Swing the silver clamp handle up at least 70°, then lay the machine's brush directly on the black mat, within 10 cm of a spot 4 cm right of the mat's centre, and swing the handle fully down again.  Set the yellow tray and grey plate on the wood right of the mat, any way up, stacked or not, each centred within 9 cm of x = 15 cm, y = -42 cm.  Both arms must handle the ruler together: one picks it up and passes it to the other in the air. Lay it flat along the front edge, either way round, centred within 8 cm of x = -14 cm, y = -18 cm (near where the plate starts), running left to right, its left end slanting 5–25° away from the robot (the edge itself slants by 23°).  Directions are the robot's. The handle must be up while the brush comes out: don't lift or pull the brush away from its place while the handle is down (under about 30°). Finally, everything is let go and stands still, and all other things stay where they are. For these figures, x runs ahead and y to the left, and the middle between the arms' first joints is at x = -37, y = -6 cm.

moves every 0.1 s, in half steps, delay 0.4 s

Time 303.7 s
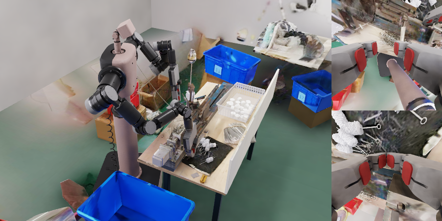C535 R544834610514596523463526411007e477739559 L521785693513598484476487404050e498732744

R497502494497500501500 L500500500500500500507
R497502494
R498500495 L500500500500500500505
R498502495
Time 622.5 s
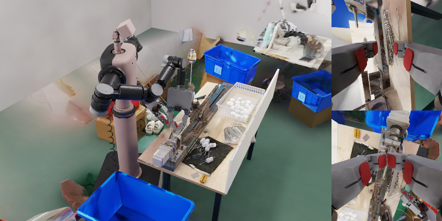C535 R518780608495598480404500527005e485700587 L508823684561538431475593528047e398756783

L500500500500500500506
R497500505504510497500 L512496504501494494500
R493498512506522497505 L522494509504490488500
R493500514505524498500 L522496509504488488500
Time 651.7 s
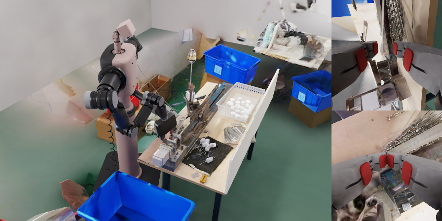C535 R507832634514596522579475557009e450763582 L519820688580525446491595530047e393755763

hold
hold
L500500500500500500506
hold
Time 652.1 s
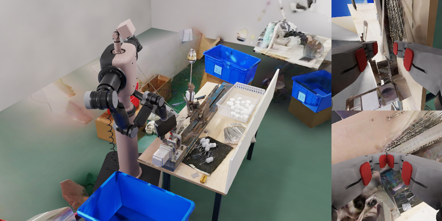C535 R507832634514596522579475557009e450763582 L519820688580525446491595530049e393755763

L500500500500500500505
hold
hold
hold
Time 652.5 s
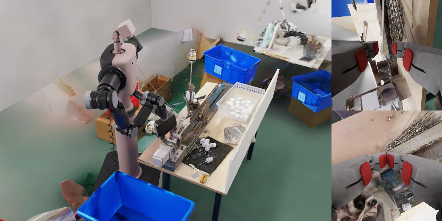C535 R507832634514596522579475557009e450763582 L519820688580525446491595530053e393755763

hold
L500500500500500500505
hold
hold
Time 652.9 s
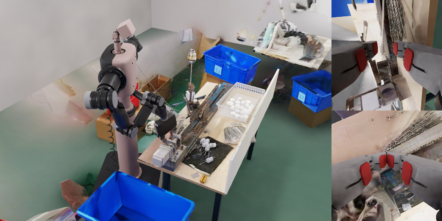C535 R507832634514596522579475557009e450763582 L519819688580525446491595530047e393755763

hold
L501500498501500498495
L502500496
L503500495499498497500
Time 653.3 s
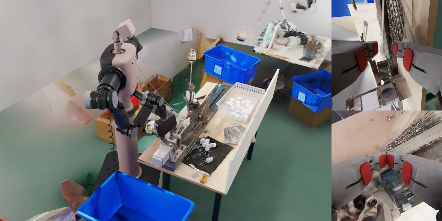C535 R507832634514596522579475557009e450763582 L519819688580525446491595530052e393755763

L505498496
L504500497
L502500496499500497500
L503498495499498497507
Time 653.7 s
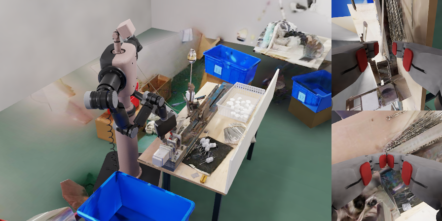C535 R507832634514596522579475557009e450763582 L519820687581524446492595530045e393755763

L505500496499498497494
L504498497
L502500496499500497516
L503500495
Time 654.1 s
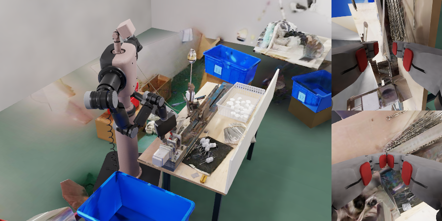C535 R507832634514596522579475557009e450763582 L520820686581523447493595529043e394756761

L503500495502500496505
L502498496502498496500
L504500497
L505500496499498497500
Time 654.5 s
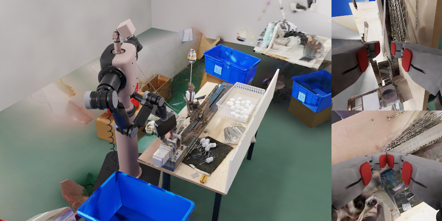C535 R507832634514596522579475557009e450763582 L520820686582521447494596528043e395757760

L503498495
L503500495
L502500496499500497495
L504498497
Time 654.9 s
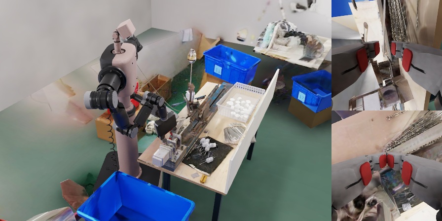C535 R507832634514596522579475557009e450763582 L521819685583519448496596529035e396757759

L505500496499498497512
L503500495
L503500495499498497500
L504498497500500496494
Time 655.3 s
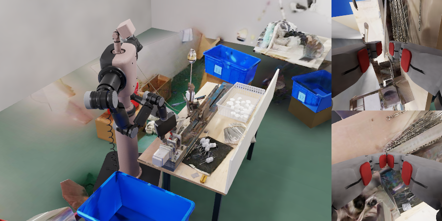C535 R507832634514596522579475557009e450763582 L521819684583518448497596528037e397758758

L502498496
L503498495501498498510
L503500495
L504500497499498497505e511508506
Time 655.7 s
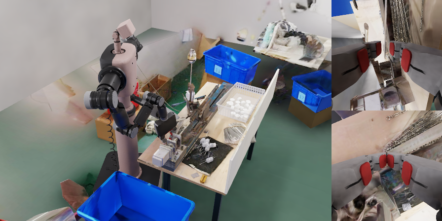C535 R507832634514596522579475557009e450763582 L522819683584516449498596527023e398758757

L504498497e511510508
L503498495
L505500496
L505500496
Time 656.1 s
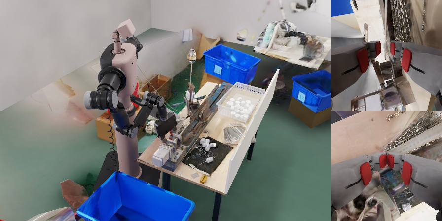C535 R507832634514596522579475557009e450763582 L523819683585515450499596528026e399759756

L504500497501500498507
L505500498
L505500498
L504500497500500500506
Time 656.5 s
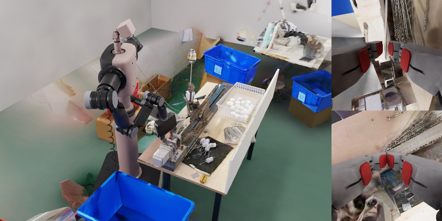C535 R507832634514596522579475557009e450763582 L523819682585515450500596528033e400760757

L504502497
L505500498498500499505
L505500498
L504500497
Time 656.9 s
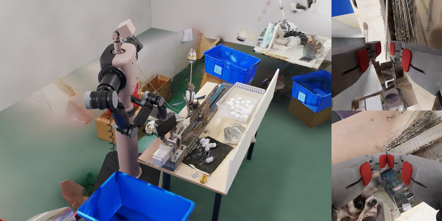C535 R507832634514596522579475557009e450763582 L524819681585514450500596528025e401760756

L504500497500500500508
L505500496
L506500497
L505500498
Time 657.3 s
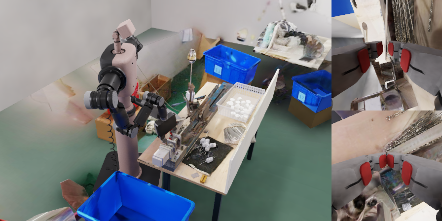C535 R507832634514596522579475557009e450763582 L525819681585514449501596527033e402761756

L504500497
L504500497500500500506
L505500498e506506510
L505500498e506506510
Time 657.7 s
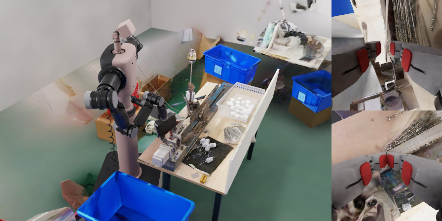C535 R507832634514596522579475557009e450763582 L526819680585514449501596527024e402761756

L505500496500500500507
L504500497
L504500497
L504500497
